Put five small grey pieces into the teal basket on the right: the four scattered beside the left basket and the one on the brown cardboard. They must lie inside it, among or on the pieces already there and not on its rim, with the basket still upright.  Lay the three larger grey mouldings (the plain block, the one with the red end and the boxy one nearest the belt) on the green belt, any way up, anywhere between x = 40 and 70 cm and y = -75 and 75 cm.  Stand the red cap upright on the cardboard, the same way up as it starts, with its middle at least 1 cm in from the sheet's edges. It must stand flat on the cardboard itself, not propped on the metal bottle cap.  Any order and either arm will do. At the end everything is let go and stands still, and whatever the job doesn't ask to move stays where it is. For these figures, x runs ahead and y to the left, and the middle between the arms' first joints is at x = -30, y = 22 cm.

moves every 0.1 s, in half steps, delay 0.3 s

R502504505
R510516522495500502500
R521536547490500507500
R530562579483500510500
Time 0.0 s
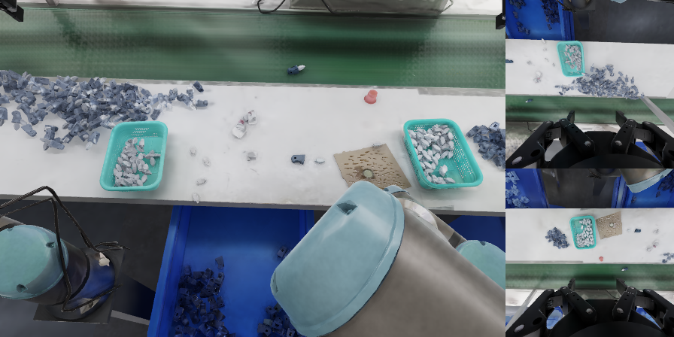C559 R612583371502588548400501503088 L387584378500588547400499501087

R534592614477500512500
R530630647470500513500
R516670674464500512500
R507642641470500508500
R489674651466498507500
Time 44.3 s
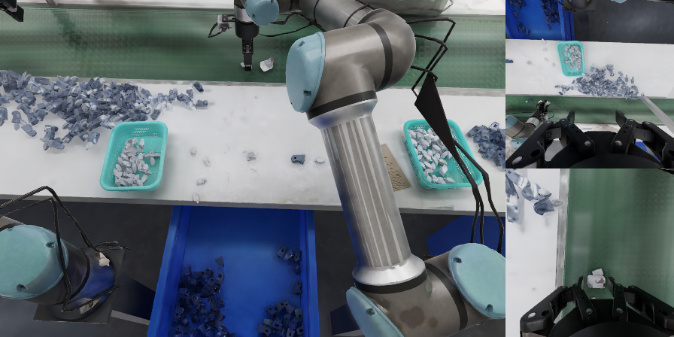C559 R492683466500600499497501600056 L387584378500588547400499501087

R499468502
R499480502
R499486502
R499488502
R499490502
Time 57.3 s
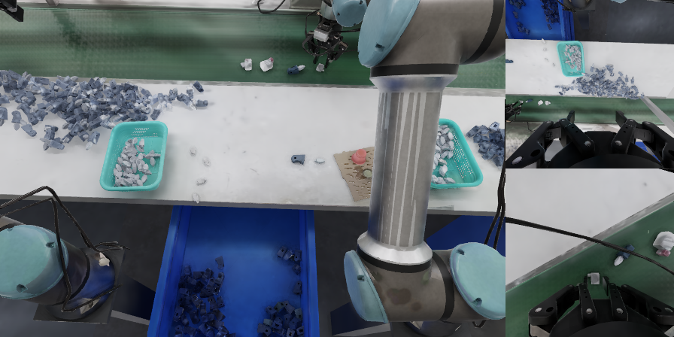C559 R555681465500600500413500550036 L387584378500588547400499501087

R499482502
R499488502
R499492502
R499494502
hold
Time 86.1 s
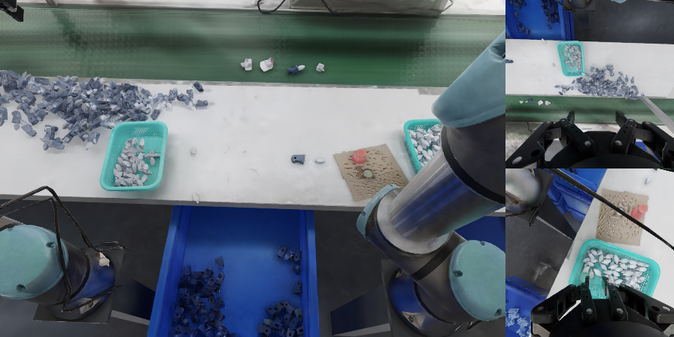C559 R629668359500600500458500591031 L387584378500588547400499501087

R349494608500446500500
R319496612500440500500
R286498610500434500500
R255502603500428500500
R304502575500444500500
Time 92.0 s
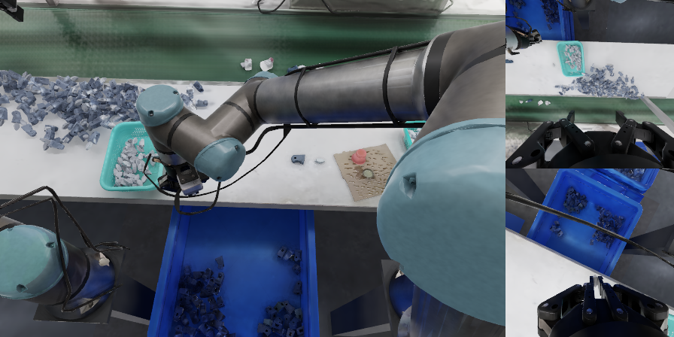C559 R461675338500600500409500459013 L387584378500588547400499501087

R498494504
R498496504
hold
hold
hold
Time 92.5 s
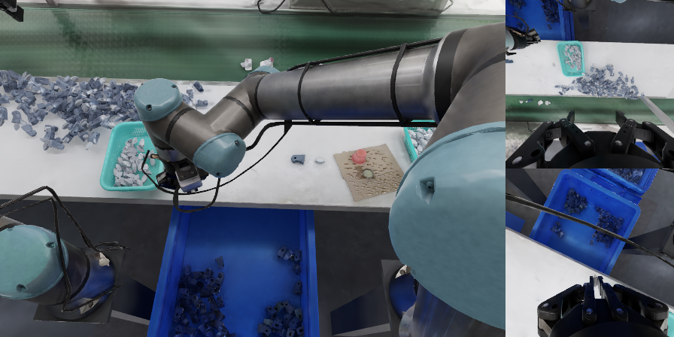C559 R461672338500600500409500459013 L387584378500588547400499501087

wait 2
R506502505
R522500525
R547498556500502500490
R581494593498504499490
R618490627500506500490
R658488656500510500490
R700488675500512500490
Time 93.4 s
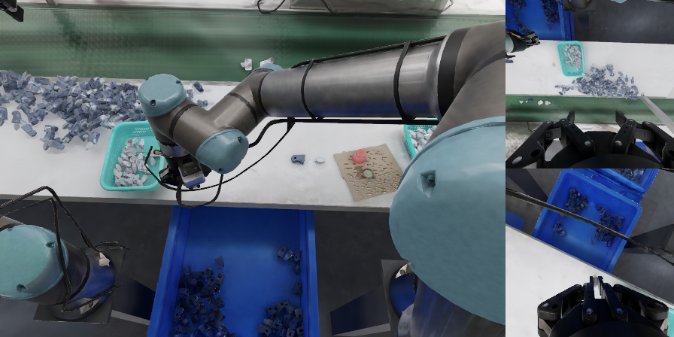C559 R463672341500600500409500459013 L387584378500588547400499501087

R664490637500510500490
R694490639500510500490
R725490638500510500490
R685492607500508500490
R723492609500510500490
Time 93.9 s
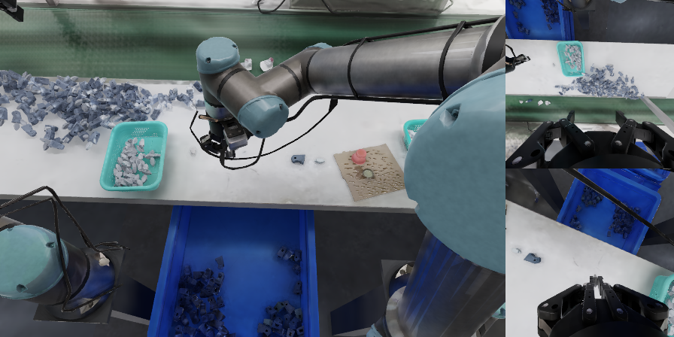C559 R485670364500600500407500463013 L387584378500588547400499501087

R755492601500512500490
R709494576500510500490
R744494567500512500490
R769496550500512500490
R717498534500510500490
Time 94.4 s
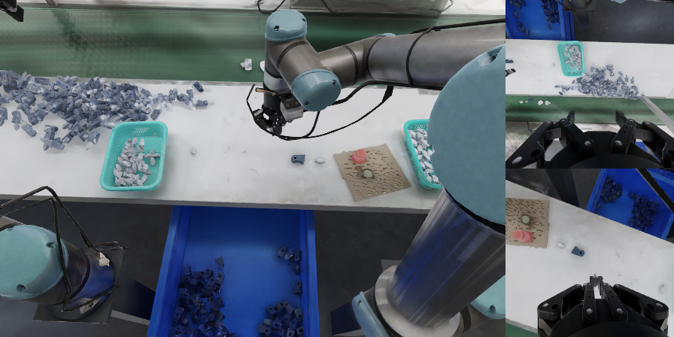C559 R518669382500600500405500468013 L387584378500588547400499501087

R742500518500512500490
R755500498500512500490
R703502492500510500490
R719502475500512500490
R723504457500512500490
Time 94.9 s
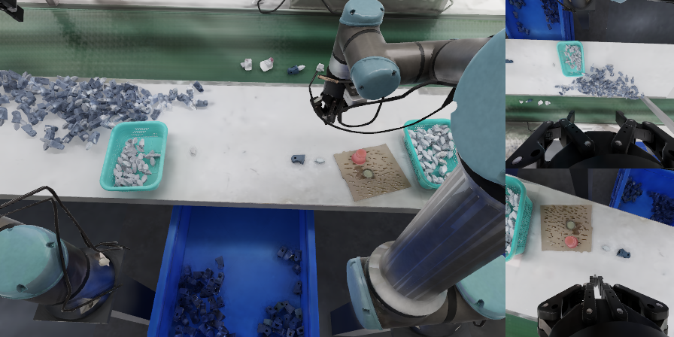C559 R557668390500600500403500475013 L387584378500588547400499501087

R731506439500512500490
R729508425500512500490
R709510414498512499490
R682510413498512499490
R650510418498510499490
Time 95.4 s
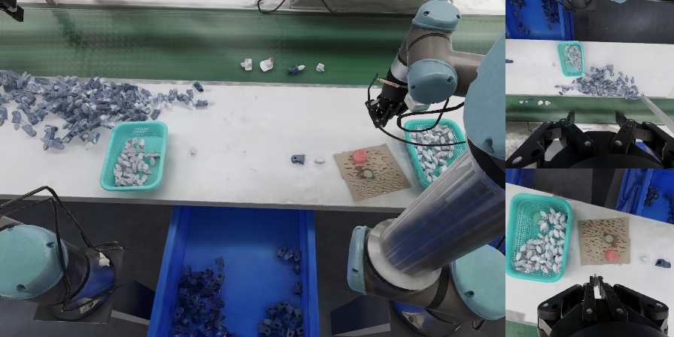C559 R592668385500600500402500481013 L387584378500588547400499501087

R617508430500508500490
R581506446
R551504464
R528502477
R514502489
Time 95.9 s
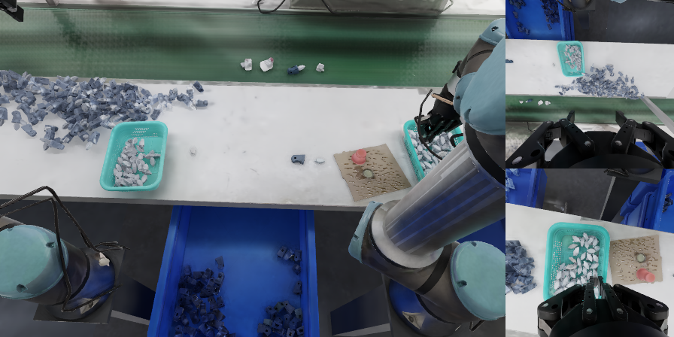C559 R616669373500600500401500486013 L387584378500588547400499501087

R505502494
hold
hold
hold
hold
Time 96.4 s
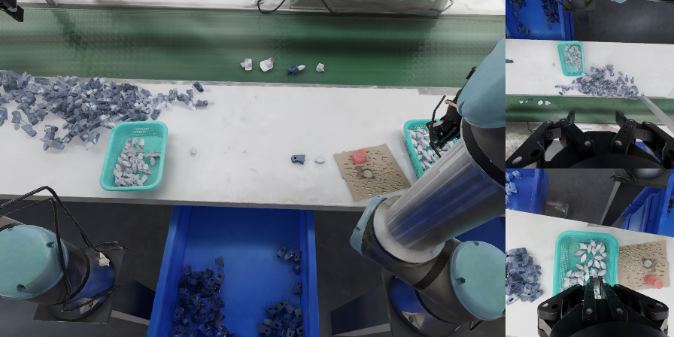C559 R620670371500600500401500486013 L387584378500588547400499501087

R500512500
R500524500
R500534500
R500542500
R500546500
R500548500
R500536500
R500530500
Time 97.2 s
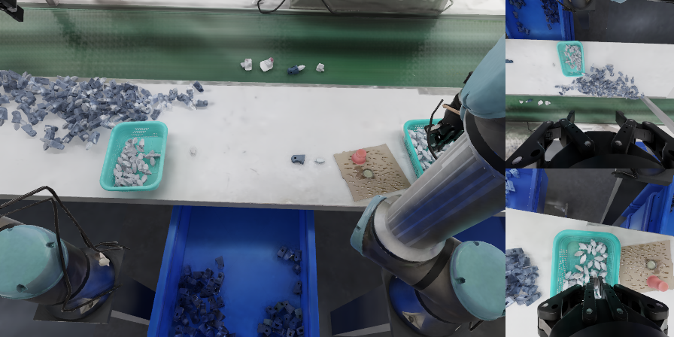C559 R620674371500600500401500486013 L387584378500588547400499501087

R500524500
R500516500500500500518
R500510500500500500518
R500506500500500500518
R499502502500500500518
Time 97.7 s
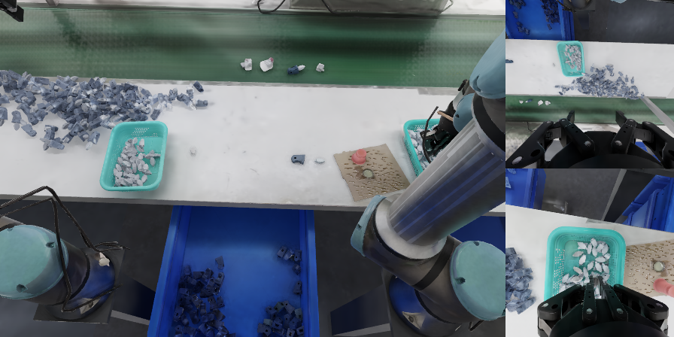C559 R620679371500600500401500486013 L387584378500588547400499501087

R499484502500500500516
R499466502
R500438500
R499416502
R500428500
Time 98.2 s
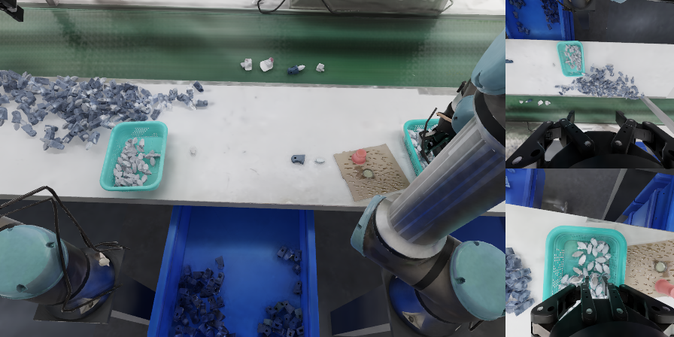C559 R620679370500600500401500487031 L387584378500588547400499501087

R500446500
R500468500
R499482502
R499490502
R499494502
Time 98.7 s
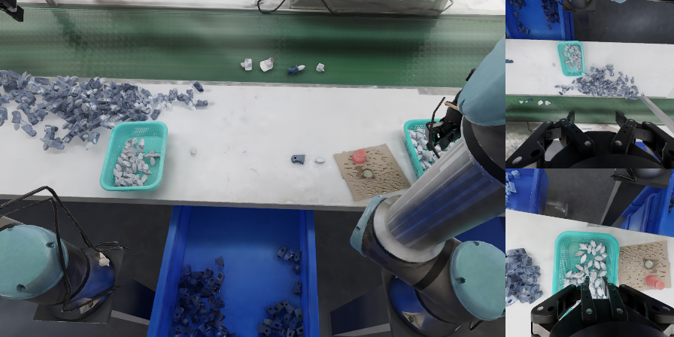C559 R620670371500600500401500487031 L387584378500588547400499501087

hold
hold
hold
hold
hold
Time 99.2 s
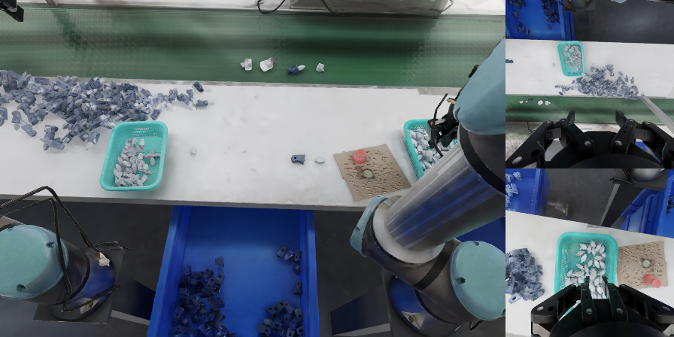C559 R620668371500600500401500487031 L387584378500588547400499501087

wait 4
R496500505
R483498519
R462494542
R432488573
R398486601
R358486622
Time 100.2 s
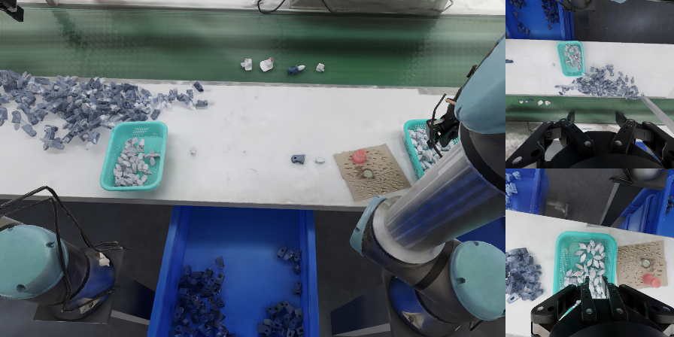C559 R618668372500600500401500487031 L387584378500588547400499501087

R313486638
R266490645
R308494611
R271498606
R231504592
